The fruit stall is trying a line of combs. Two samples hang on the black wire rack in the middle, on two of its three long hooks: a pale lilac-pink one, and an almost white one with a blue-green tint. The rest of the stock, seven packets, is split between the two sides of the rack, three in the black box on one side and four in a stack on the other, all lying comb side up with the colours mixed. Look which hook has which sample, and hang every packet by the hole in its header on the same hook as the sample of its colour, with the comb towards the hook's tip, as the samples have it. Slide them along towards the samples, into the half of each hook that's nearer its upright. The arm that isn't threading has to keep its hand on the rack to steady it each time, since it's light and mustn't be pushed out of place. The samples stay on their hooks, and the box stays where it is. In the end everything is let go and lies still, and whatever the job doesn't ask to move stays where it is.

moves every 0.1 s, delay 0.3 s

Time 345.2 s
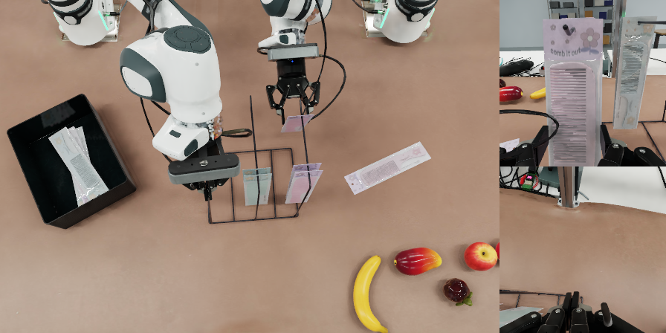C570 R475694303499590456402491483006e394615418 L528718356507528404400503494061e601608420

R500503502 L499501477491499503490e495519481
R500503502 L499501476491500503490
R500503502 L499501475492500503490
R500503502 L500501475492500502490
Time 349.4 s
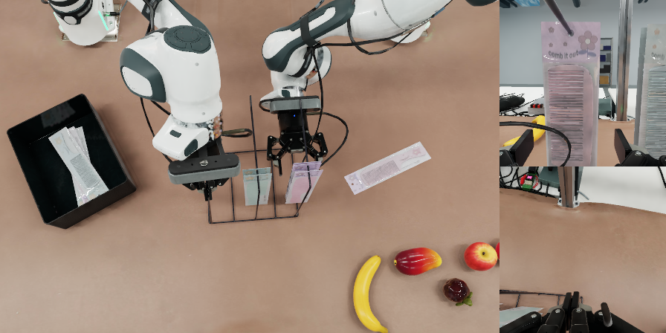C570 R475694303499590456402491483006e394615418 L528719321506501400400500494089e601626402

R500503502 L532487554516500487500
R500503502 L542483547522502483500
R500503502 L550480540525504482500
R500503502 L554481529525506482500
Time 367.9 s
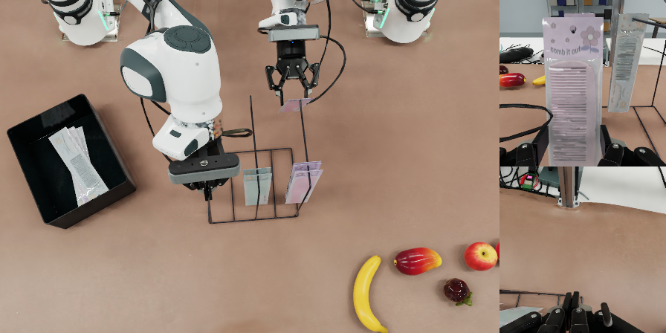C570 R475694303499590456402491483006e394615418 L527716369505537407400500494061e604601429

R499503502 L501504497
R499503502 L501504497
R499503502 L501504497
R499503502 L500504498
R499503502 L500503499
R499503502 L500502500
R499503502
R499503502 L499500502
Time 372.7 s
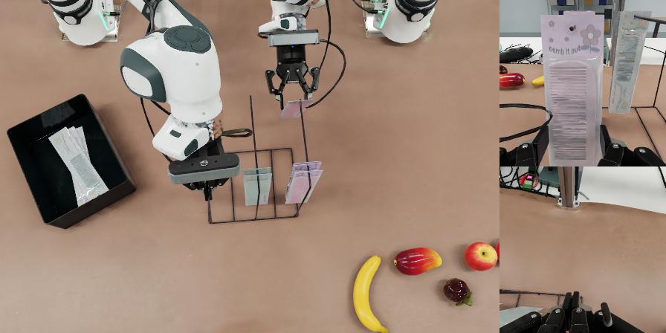C570 R475694303499590456402491483006e394615418 L527717366506537407400500494061e604602427

R500503502
R499503502
R499503502
R499503502
R499503502
R500503502
R499503502
R499503502 L500501502
R499503502 L501501502
R499503502 L501501502
R499503502 L501501501
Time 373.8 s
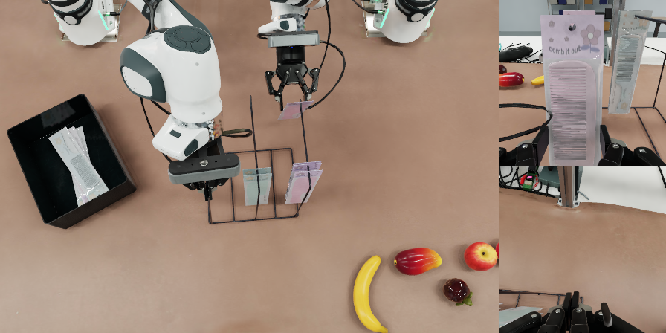C570 R475694303499590456402491483006e394615418 L527718366506538408400500494061e604603426

R499503502 L501501500
R499503502 L501502498
R499503502 L501502495
R499503502 L501503491499500500490
R499503502 L501504488498500500490
R499503502 L501503484497500500490
R499503502 L501503482496500500490
R499503502 L501502480494499500490
R499503502 L501501478493499500490
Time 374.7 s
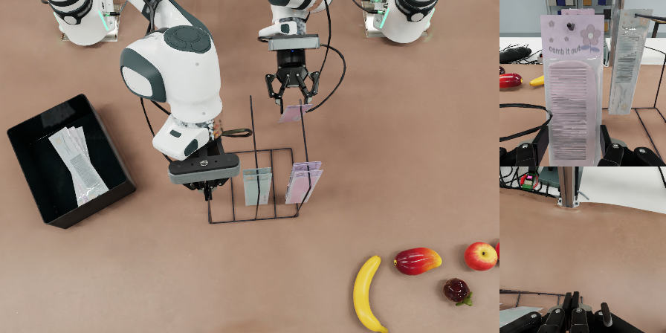C570 R475694303499590456402491483006e394615418 L527719363505536407400500495061e604604424

R499503502 L500501478492499501490
R500503502 L500501478492499501490
R500503502 L500501478491499501490
R500503502 L500501478491499501490
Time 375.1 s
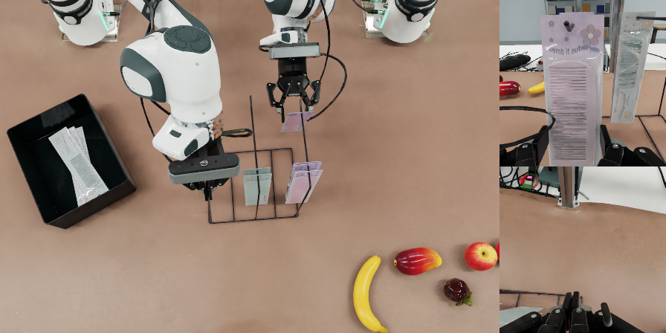C570 R475694303499590456402491483006e394615418 L528719357505532405400501495061e603606421

R500503502 L500500478491499501490e494519480
R500503502 L500500478491499501490e495520480
R500503502 L500500477491499502490
R500503502 L500500476491499502490
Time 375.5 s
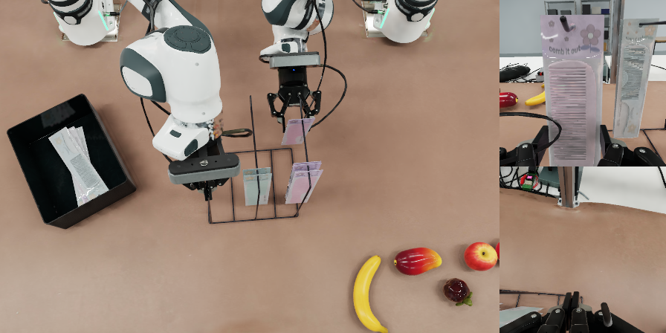C570 R475694303499590456402491483006e394615418 L528720350505522403400502495061e601611416

R500503502 L500500476491499501490
R500503502 L501499477491498501490
R500503502 L500498478491499501490
R500503502 L500497478492499502490e498518485
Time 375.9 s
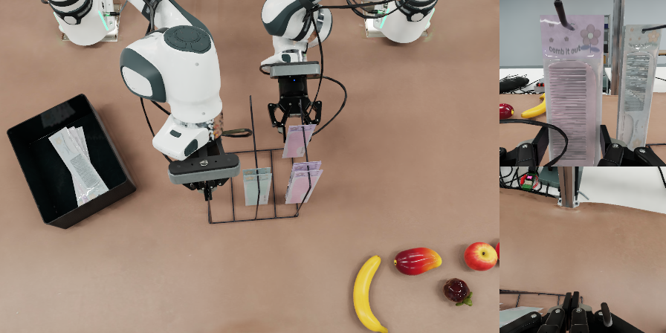C570 R475694303499590456402491483006e394615418 L529720344505514401400502496061e600615411

R500503502 L500497477493499502490e500517485
R500503502 L501497477494499502490
R500503502 L501498475495499501490
R500503502 L502497474497499501490
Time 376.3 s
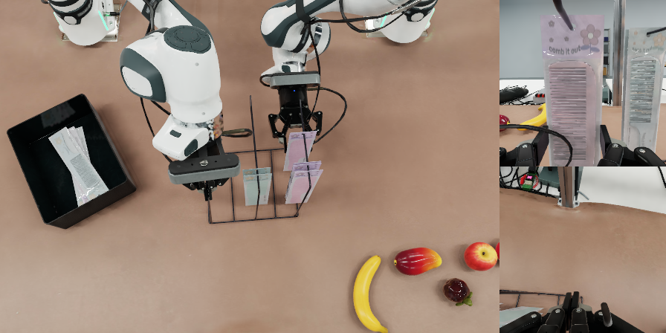C570 R475694303499590456402491483006e394615418 L529720336505505400400502495061e598621407

R500503502 L502496474
R500503502 L502496475e511508490
R500503502 L502497476e513507490
R500503502 L502499477
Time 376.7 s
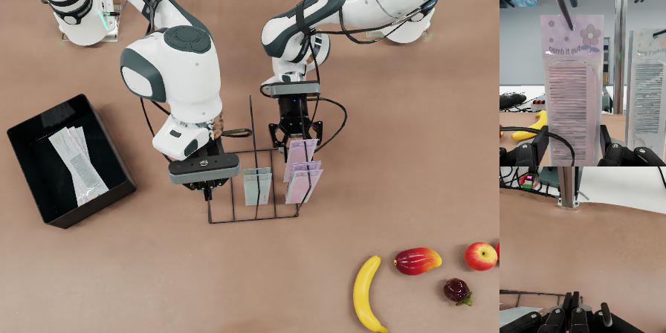C570 R475694303499590456402491483006e394615418 L529720330505501400400500495061e598624405

R500503502 L503500481
R500503502 L501499486
R500503502 L500499491
R500503502 L499499495
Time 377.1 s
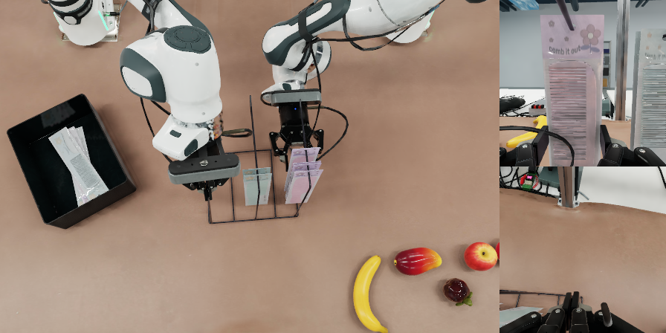C570 R475694303499590456402491483006e394615418 L530719324506499400400500494061e599626403

R500503502 L499499496
R500503502 L500499497
R500503502 L500499497
R500503502 L500499497
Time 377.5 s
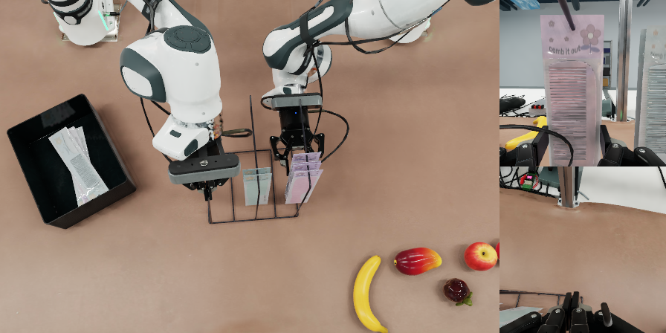C570 R475694303499590456402491483006e394615418 L530719322506499400400500494061e600626402

R500503502 L501498498
R500503502 L501498499
R500503502
R500503502
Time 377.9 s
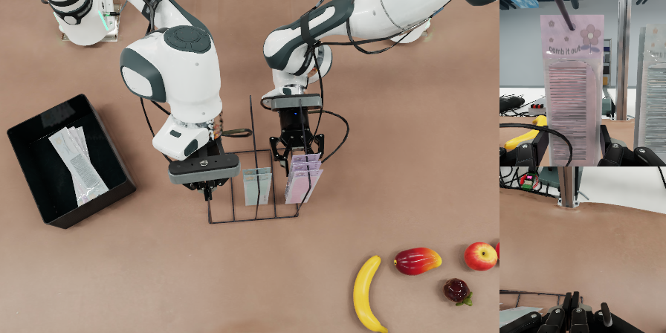C570 R475694303499590456402491483006e394615418 L529719321506500400400500494061e601626402

R500503502
R500503502
R500503502
R500503502
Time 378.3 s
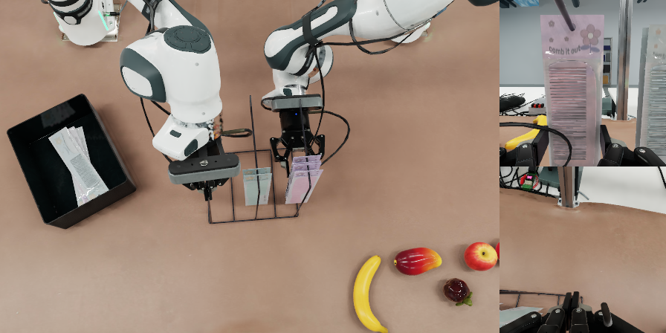C570 R475694303499590456402491483006e394615418 L530719321506501400400500494061e602626401

R500503502
R500503502
R500503502
R500503502 L500500502499500500529
R500503502 L500500502499500500529
R500503502 L500500503499500500529
R500503502 L500500503499500500519
R500503502 L500500508499500500506
R500503502 L500499512
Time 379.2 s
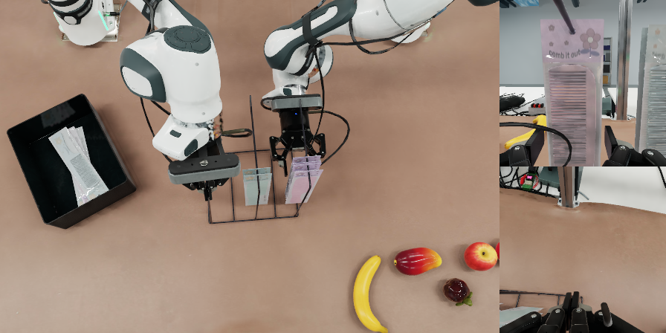C570 R475694303499590456402491483006e394615418 L530719321506501400400500494077e602626401

R500503502502500500540 L500498525500500500500e502497501
R500503502502500500540 L500496537501500500500e502493504
R500503502502500500540 L501490556505502498500
R501496500501500499540 L504486569509503496500
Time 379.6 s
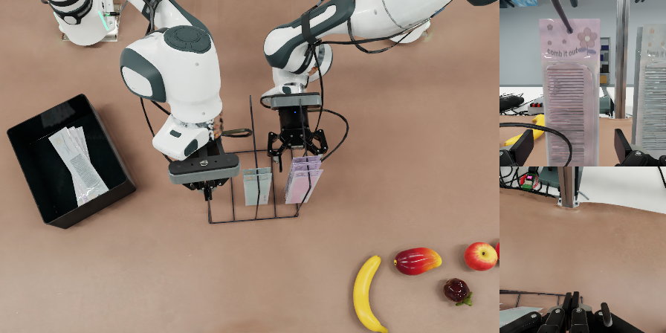C570 R475694303499590456402491483006e394616418 L529719324505501400400501495089e601626402

R502480499499500498540 L508473574514505493500
R502469501498500498540 L511458574516508491500
R496458509499500498538 L513449560518510491500
R490451518500499498526 L516447546517510492500
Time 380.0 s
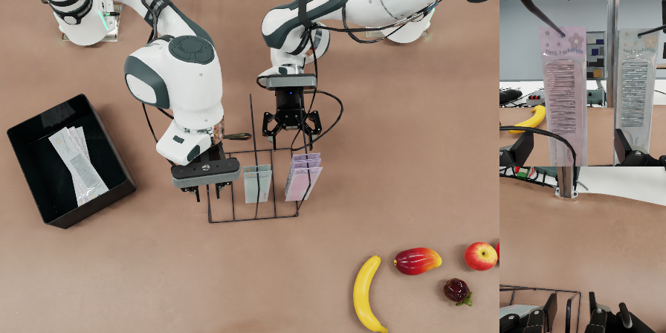C570 R474700304498591458402490483052e394616418 L525719342501509400400503499089e604620407

R468449528503498498513 L521457527512507493500
R447450537505496498500 L522470514507504493500
R420467542507494499500 L520483507504501494500e507472562
R401483545508492500500 L515490505504499496500e511488529
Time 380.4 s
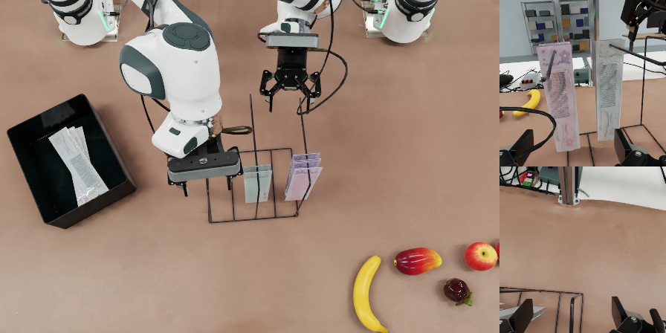C570 R475692305500591458402492484089e392613420 L523707358492528404401506510089e613605421

R394504545508491501500 L509484505509500498500
R394519543508490502500 L505476506513500499500
R400532542508489503500 L503466503519500501500
R405538539508488503500 L502458500523499504500
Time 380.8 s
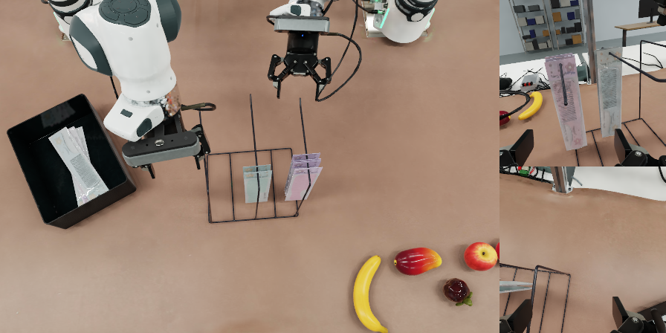C570 R452684315504595468403496477090e380602431 L527699362489531406402512515089e621595438

R410542536507487503500 L502454492525498506500
R412544533507487503500 L502451486525497508500
R415547532507486503500 L501451477526496509500
R418549531507486503500 L500451471525494509500
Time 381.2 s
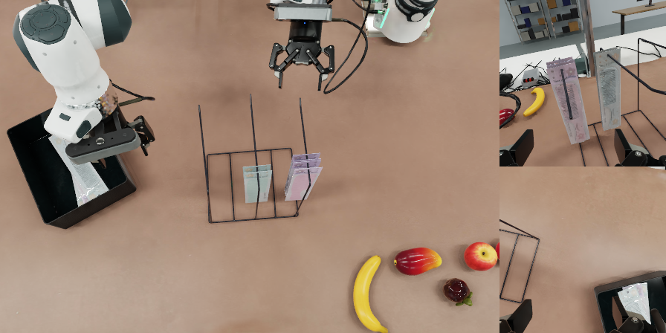C570 R426695325503598478406496467090e372596441 L527692364490542410402514517089e633597434

R422551529506486502500 L498453458526492509500
R426553527506486502500 L497454446527489509500
R435554523505487501500 L497465433527488507500
R443555518505489500500 L495475425527487506500
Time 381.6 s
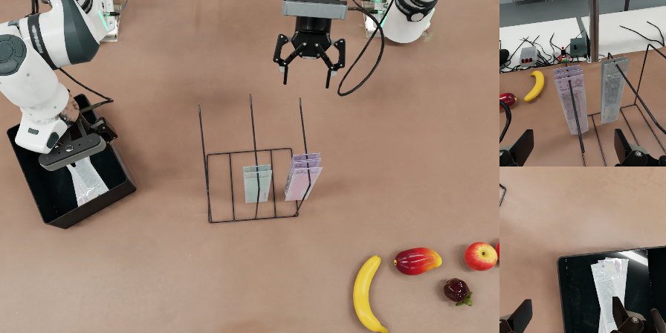C570 R397715335501600491412496453090e368594443 L529677356492564423401504514089e648604425

R457554512504491500500 L493490426524488503500
R467552506503493499500 L494501430522489501500
R480545501501494499500 L494511441518492500500
R487538497500496499500 L494517451515494500500
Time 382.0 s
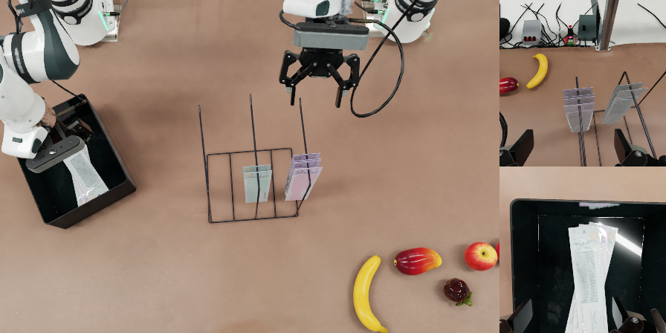C570 R379730343499600498417498444090e365595440 L531670338496579439400498504089e647608419

R493526495499497499500 L494520464512496501500
R496516494498498499500 L494523473510497502500
R497505493497498500500 L494519483508498503500
R497498492497498500500 L495514488507499503500
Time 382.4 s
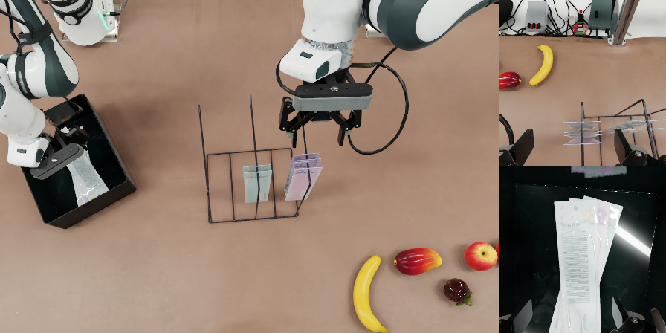C570 R373745346500600502420501441090e364599431 L532674320502587451400500496089e636612410

R497495492497498500500 L496506493505499503500
R497494492497498500500 L496500495503499502500e494503497
R497494492497498500500 L496497496503499502500e494500499
R497494492497498500500 L495495497502499502500
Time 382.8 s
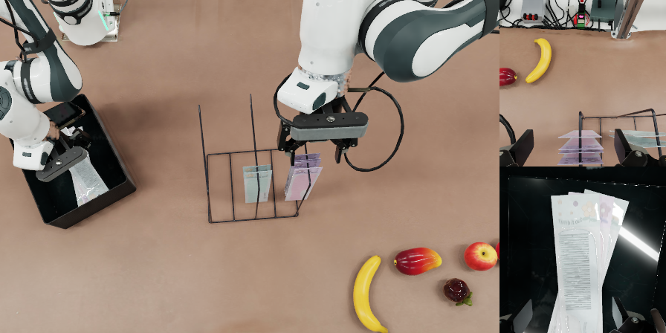C570 R372749346500600503420502440090e364601427 L531681314502590456400500495089e633617405

R497494493 L496495497502498502500
R498495496 L496495497502498502500
R499496498 L497495497
R500497499 L499496497
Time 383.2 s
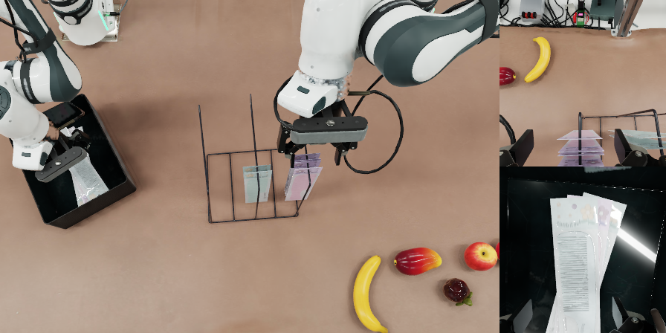C570 R372749345500600501420501439090e364601427 L531682314502590457400500495089e633618404

R500497501 L500497499
R500498501 L501498500
R500498501 L502499501
R500499502 L502500501
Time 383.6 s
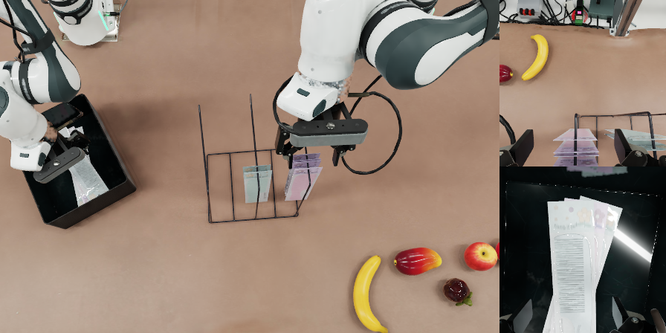C570 R372748344500600500421500439090e364601428 L530681313501591458400498494089e632618404

R500500502 L502500501
R500500503 L502500501
R500501503
R500501503
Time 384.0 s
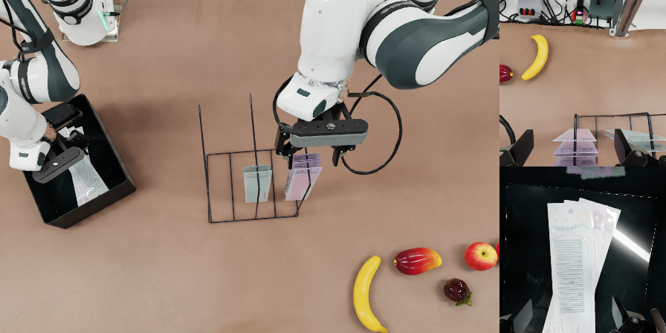C570 R372748343500600500421500439090e364600428 L530680313501591458400498494089e631618404

R500501503 L501502501
R500500503 L501502501
R500500502 L501502502
L500502502
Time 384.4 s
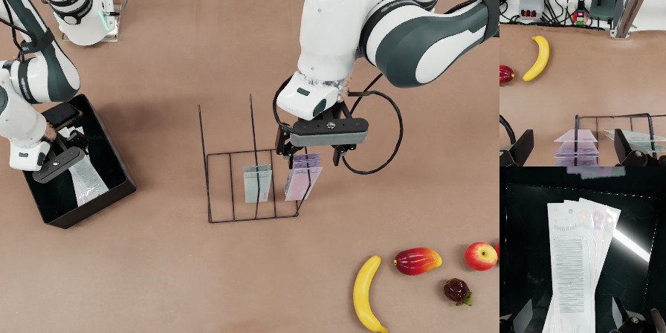C570 R372748344500600500421500439090e364600428 L530680313502591458400499494089e631617404

hold
hold
hold
hold
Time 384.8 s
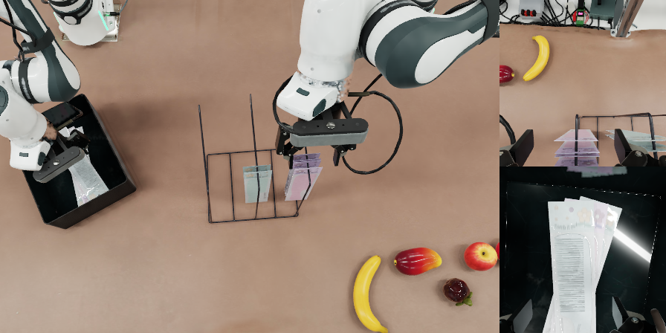C570 R372748344500600500421500439090e364600428 L530680313502591458400499494089e631617404

hold
R500502501 L500504498500500501460
R500504501 L500509496500500500460
R500510501 L499522491500500500460
R499515500 L497533487500501501460
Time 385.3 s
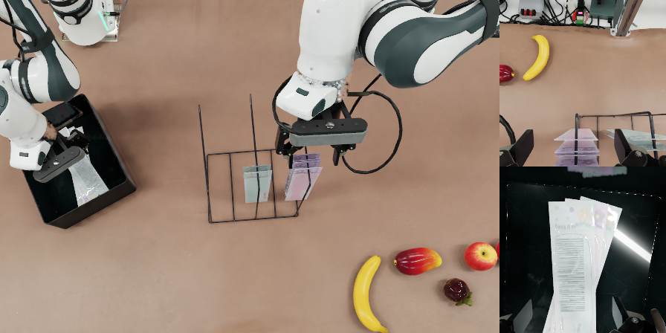C570 R372748344500600500421500439090e364600428 L530681314502591458400499494089e631617404

R499520498 L495534486500501501472
R499523496 L492530487499501501481
R499525494499499500500 L490522490499501502491
R499525493 L488515492
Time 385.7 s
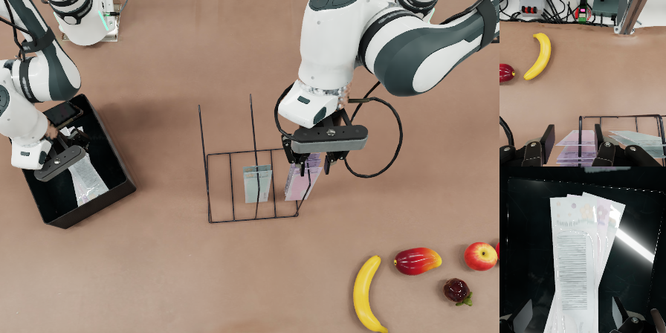C570 R372749346500600501421501439090e364601428 L532686312503591459400500494043e631618404

R500522492 L488512493
R499518491 L489511493
R499514490 L489509493
R499511490 L489509494
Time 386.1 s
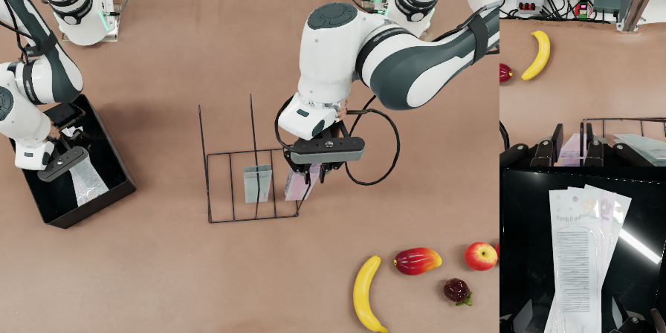C570 R372753347500600502421501439090e364602426 L532691310503591459400501494030e631619403

R499510489 L489508494
R499509489 L489507495
R499509491 L489507495
R500508493 L489507495
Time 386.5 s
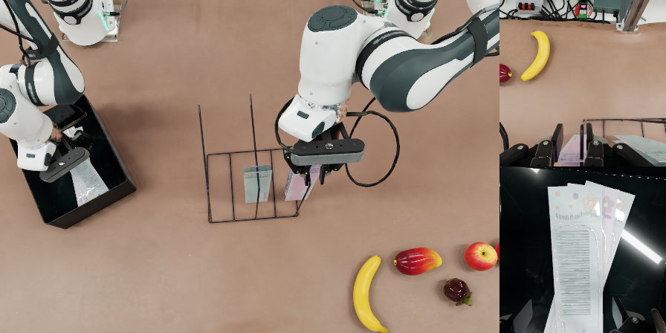C570 R372754347500600502421501439090e364603424 L533692310503591459400501494030e631620402

R500505494 L489507496
R500502496 L491505497
R500499498 L495501497
R500497500 L498498497
